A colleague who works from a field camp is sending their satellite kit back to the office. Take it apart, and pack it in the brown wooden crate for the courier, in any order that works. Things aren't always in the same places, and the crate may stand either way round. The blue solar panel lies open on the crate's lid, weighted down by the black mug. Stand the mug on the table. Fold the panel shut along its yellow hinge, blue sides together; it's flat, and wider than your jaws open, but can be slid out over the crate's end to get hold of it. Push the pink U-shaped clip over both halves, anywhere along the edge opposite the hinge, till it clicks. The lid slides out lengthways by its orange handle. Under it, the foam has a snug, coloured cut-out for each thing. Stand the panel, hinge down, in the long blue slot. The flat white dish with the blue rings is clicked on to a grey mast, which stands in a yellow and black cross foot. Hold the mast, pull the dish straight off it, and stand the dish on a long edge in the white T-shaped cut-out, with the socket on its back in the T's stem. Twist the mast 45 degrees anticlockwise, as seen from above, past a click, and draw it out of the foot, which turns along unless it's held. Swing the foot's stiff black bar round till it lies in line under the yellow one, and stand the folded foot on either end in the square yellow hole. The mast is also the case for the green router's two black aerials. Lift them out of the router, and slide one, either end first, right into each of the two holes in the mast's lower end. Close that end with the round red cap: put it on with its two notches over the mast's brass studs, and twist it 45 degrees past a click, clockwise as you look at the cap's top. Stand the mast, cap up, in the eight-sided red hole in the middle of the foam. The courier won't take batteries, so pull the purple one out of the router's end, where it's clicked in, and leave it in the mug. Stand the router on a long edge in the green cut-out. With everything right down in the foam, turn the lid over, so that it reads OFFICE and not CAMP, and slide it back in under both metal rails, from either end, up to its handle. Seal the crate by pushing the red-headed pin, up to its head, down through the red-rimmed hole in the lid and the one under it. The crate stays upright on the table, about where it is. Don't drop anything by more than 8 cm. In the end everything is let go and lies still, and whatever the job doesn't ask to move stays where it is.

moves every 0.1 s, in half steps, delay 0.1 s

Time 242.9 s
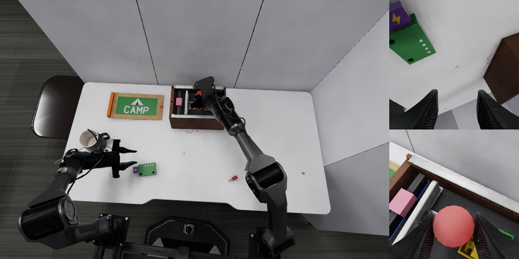C568 R506702370470569566591499542036 L440718306568568527502461592037

R498506500
R498504502
R498508502
R498512500
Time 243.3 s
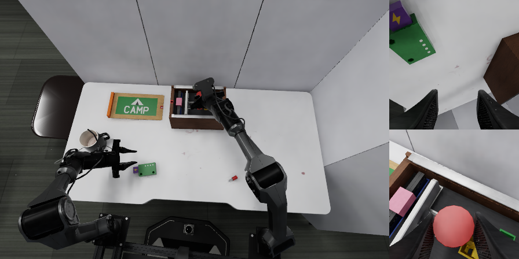C568 R506703370470568567591499542036 L440718306568568527502461592037

R498516500
R500516500
R500518500
R498522500
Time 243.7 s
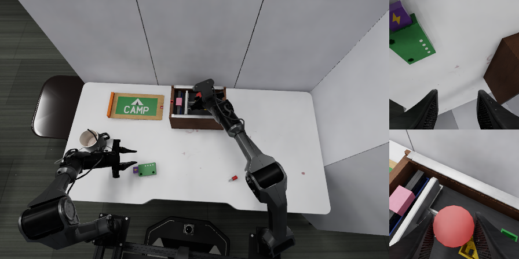C568 R506705370469568567590499543036 L440718306568568527502461592037

R498524500
R500526500
R500526502
R500528502
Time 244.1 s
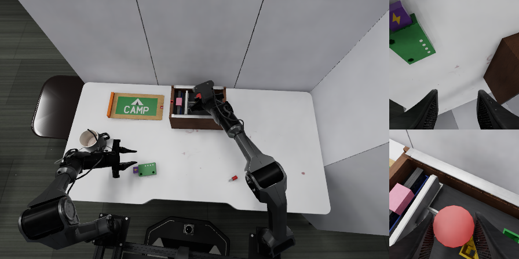C568 R506707370469567567590499543036 L440718306568568527502461592037

R498528500
R498528500
R498528500
R500528500
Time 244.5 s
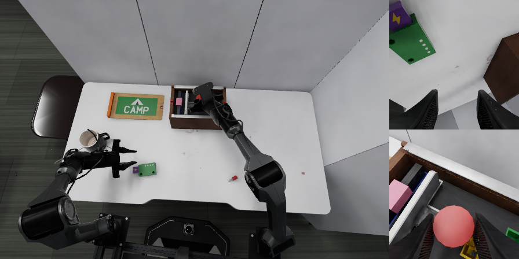C568 R505710370469567567590499543036 L440718306568568527502461592037

R500528500
R500528500
R500528500
R500528500
